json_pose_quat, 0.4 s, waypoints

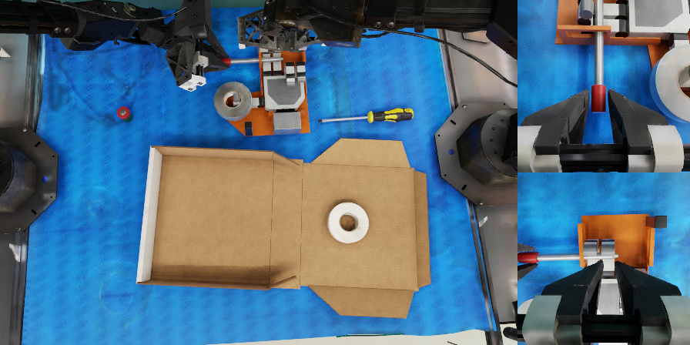R 215 -69 92, 31 0 -95, -1 -100 0, 10. L 217 43 30, 0 -71 -70, -100 -1 2, 13. Camera -170 -7 771, 20 -1 -98, -6 -100 0
{"right": {"position": [0.215, -0.069, 0.092], "rotation": [0.001, -0.988, 0.007, -0.155], "gripper": 0.010}, "left": {"position": [0.217, 0.043, 0.030], "rotation": [0.277, 0.658, -0.647, 0.269], "gripper": 0.013}}

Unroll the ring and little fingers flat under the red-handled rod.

{"right": {"position": [0.157, -0.090, 0.094], "rotation": [0.001, -0.988, 0.005, -0.157], "gripper": 0.009}, "left": {"position": [0.216, 0.047, 0.030], "rotation": [0.276, 0.658, -0.647, 0.269], "gripper": 0.000}}
